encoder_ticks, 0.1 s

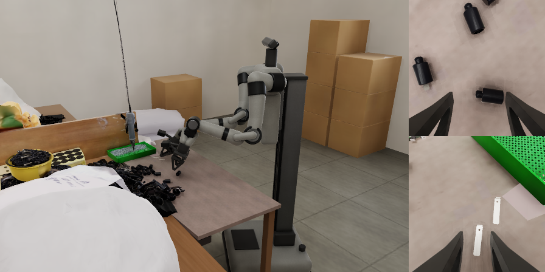R joints 13 -34 -9 -86 -26 43 14, 614 -1 35, 71 -6 -71, -8 -100 1, 28. L joints -3 20 -5 -112 15 84 -6, 532 214 60, 37 -7 -92, -22 -98 -1, 54. Torso joints 645. Base. Camera 472 1869 822, -5 -94 -34, -100 5 0
2199,1666,1941,1072,1752,2533,2208,28,2010,2278,1990,769,2218,3006,1983,54,645,0,0,2048

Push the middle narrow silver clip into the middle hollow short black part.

2200,1665,1941,1072,1750,2533,2207,29,2015,2285,1982,760,2218,3006,1981,56,645,0,0,2048
